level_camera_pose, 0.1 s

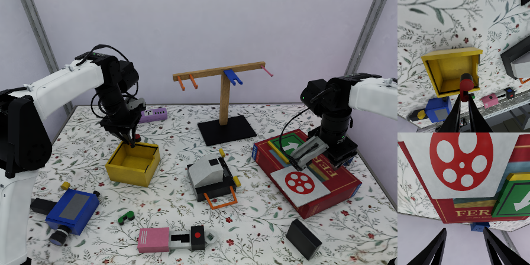R 350 517 481, 24 96 11, -39 -1 92, 60. L -211 509 557, 15 99 -3, 94 -15 -29, 13. Camera 647, -1 65 76, 100 1 0
R587629370524596511461499592060 L447627389515599497594485471013

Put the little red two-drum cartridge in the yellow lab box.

R587630370524597510462500592060 L446631390517598495596482476009
